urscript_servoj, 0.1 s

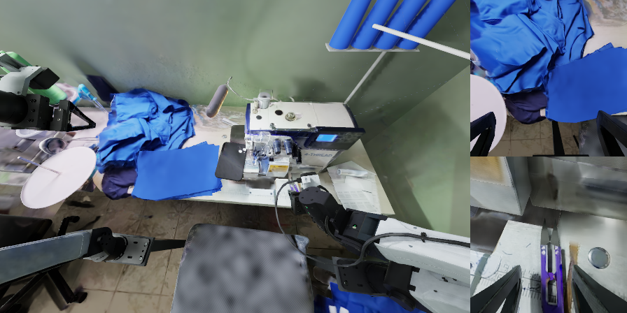R joints 54 84 24 6 26 31, 237 -203 29, 67 16 -73, 24 -97 0, 50. L joints 13 77 97 -83 6 11, 278 447 314, 46 1 -89, 1 -100 0, 98. Camera 62 -3 566, 50 8 -86, 9 -100 -4
servoj([0.9376, 1.4689, 0.4217, 0.0994, 0.4545, 0.5447]) # right
rq_move(125) # right
servoj([0.2267, 1.3472, 1.6990, -1.4497, 0.0987, 0.1941]) # left
rq_move(0) # left

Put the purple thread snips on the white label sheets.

servoj([0.9269, 1.5090, 0.3916, 0.1423, 0.4261, 0.5284]) # right
rq_move(123) # right
